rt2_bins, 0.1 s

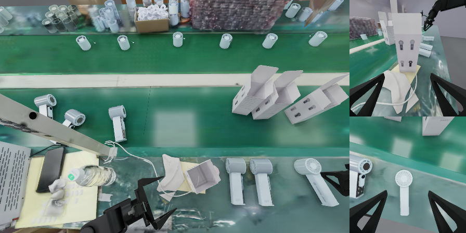R 426 -624 120, 33 8 -94, 26 -97 0, 90. L 363 -73 93, 41 -89 -20, -91 -42 1, 99. Camera 403 -108 643, 39 1 -92, 0 -100 -2

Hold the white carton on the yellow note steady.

0 128 128 128 128 128 128 28 128 128 128 128 128 128 2
